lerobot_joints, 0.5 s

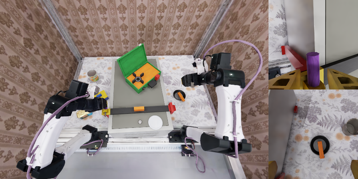R joints -10 70 90 -77 -12 -18, 270 -311 302, 56 12 -82, 22 -98 0, 93. L joints -23 49 71 -84 21 -31, 132 193 252, 27 -48 -84, 4 -86 51, 32. Camera -108 3 845, 50 3 -87, 0 -100 -3
{"right_j1.pos": -10.0, "right_j2.pos": 69.6, "right_j3.pos": 90.0, "right_j4.pos": -77.0, "right_j5.pos": -12.0, "right_j6.pos": -17.6, "right_grip.pos": 100, "left_j1.pos": -23.1, "left_j2.pos": 49.3, "left_j3.pos": 70.7, "left_j4.pos": -84.1, "left_j5.pos": 21.2, "left_j6.pos": -31.3, "left_grip.pos": 34}

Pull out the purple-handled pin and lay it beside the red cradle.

{"right_j1.pos": -10.0, "right_j2.pos": 69.6, "right_j3.pos": 90.0, "right_j4.pos": -77.0, "right_j5.pos": -12.0, "right_j6.pos": -17.6, "right_grip.pos": 99, "left_j1.pos": -25.0, "left_j2.pos": 49.4, "left_j3.pos": 68.2, "left_j4.pos": -80.9, "left_j5.pos": 19.7, "left_j6.pos": -33.5, "left_grip.pos": 34}
